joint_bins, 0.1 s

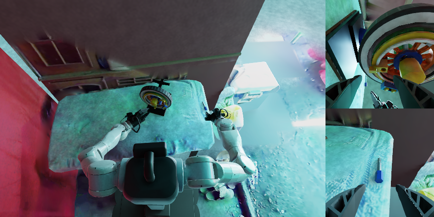R joints 98 32 -115 -72 54 9 12, 515 -424 52, 81 17 -57, 20 -98 0, 51. L joints 57 -58 -23 -58 -130 20 -36, 523 29 93, 62 -78 2, 1 3 100, 51. Camera -169 -33 1320, 50 -3 -86, -5 -100 0

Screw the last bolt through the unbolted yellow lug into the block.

128 128 128 128 128 128 128 157 128 129 128 127 128 128 128 160
